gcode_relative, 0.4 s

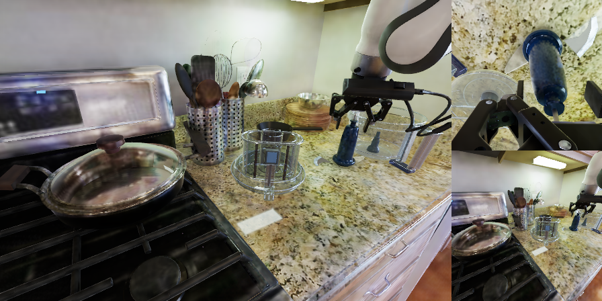R 557 -105 120, 16 -17 -97, 76 64 1, 69. Camera 197 504 353, 79 -43 -45, -48 -88 0

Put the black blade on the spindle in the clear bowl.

G91 G1 X-0.1 Y0.2 Z-9.5 A-0.3 B0.4 C-0.2 S69.6
